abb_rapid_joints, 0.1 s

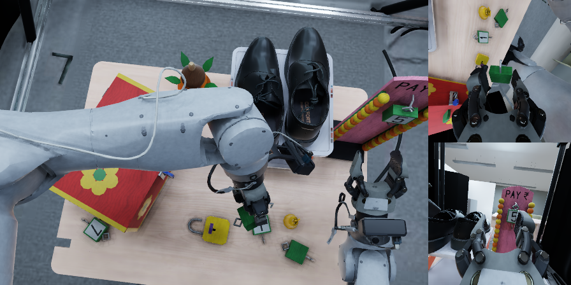R joints -105 -78 97 -100 -87 -7 -49, 398 -287 308, 82 15 56, 7 -99 15, 64. L joints -2 -79 5 -85 -24 7 -75, 277 -77 242, -41 -25 -88, -77 -42 48, 46. Camera 230 0 943, 24 3 -97, 12 -99 0
T_ROB_R: MoveAbsJ [-105.3,-77.5,96.7,-100.1,-87.1,-6.6,-48.9], vmax, fine, tool0;
T_ROB_R: g_MoveTo 63.6;
T_ROB_L: MoveAbsJ [-1.5,-79.2,4.6,-85.3,-23.9,6.6,-74.6], vmax, fine, tool0;
T_ROB_L: g_MoveTo 46.5;

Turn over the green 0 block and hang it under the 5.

T_ROB_R: MoveAbsJ [-107.9,-74.9,95.9,-100.9,-91.2,-7.0,-53.6], vmax, fine, tool0;
T_ROB_R: g_MoveTo 64.3;
T_ROB_L: MoveAbsJ [-1.1,-76.2,3.0,-86.7,-28.5,9.7,-74.1], vmax, fine, tool0;
T_ROB_L: g_MoveTo 32.2;
